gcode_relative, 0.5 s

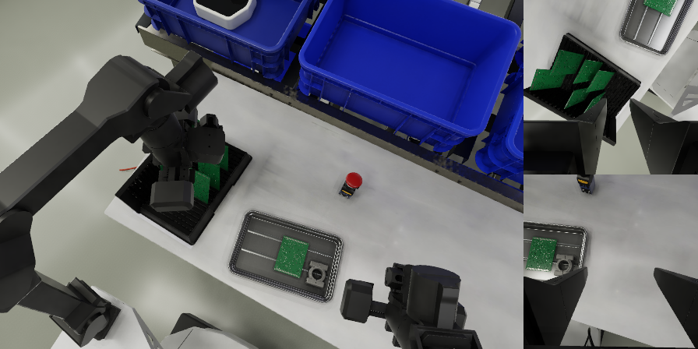R 278 -203 124, 45 10 -89, 23 -97 1, 78. L 304 218 207, 1 -7 -100, -89 -46 2, 27. Camera 142 -1 770, 35 15 -92, 42 -91 1

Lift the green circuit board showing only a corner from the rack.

T1 G91 G1 X0.0 Y0.0 Z0.0 A0.0 B0.0 C0.0 S78.0
T2 G91 G1 X13.2 Y30.0 Z-23.5 A-0.4 B0.9 C-11.9 S27.7
